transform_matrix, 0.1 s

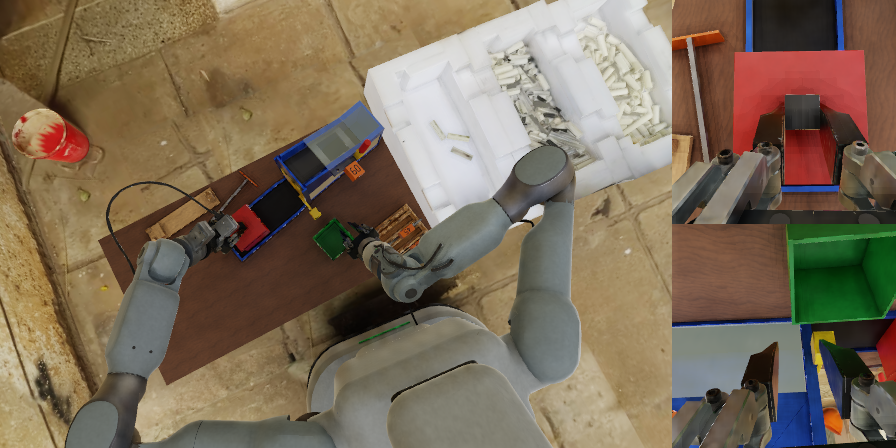R 353 -9 304, 57 21 -80, -35 94 0, 29. L 467 253 287, 15 -48 -86, -95 -30 0, 20. Camera 275 58 1493, 8 -4 -100, -38 -92 0
right matrix: -0.749 -0.345 0.566 0.353 -0.275 0.939 0.208 -0.009 -0.603 0.000 -0.798 0.304; gripper: 0.029
left matrix: 0.261 -0.953 0.155 0.467 -0.821 -0.303 -0.483 0.253 0.507 -0.001 -0.862 0.287; gripper: 0.020

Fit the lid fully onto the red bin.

right matrix: -0.746 -0.348 0.568 0.353 -0.278 0.937 0.210 -0.009 -0.606 -0.001 -0.796 0.306; gripper: 0.030
left matrix: 0.266 -0.952 0.154 0.466 -0.824 -0.307 -0.477 0.254 0.501 0.000 -0.865 0.284; gripper: 0.000
